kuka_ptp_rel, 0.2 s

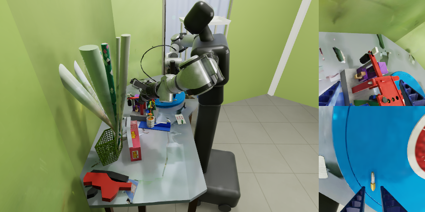R joints -69 -56 82 -133 -65 80 -17, 203 -143 104, 0 0 -100, 38 -92 0, 23. L joints -68 107 -92 -143 -34 20 -69, 379 173 298, 72 -53 -44, -21 -78 59, 82. Camera 58 1124 886, 17 -81 -57, -98 -20 0

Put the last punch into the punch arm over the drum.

R: PTP_REL {A1 0.21, A2 0.15, A3 0.22, A4 0.27, A5 0.36, A6 -0.18, A7 -0.07}
R: GRIP(23.7)
L: GRIP(82.2)
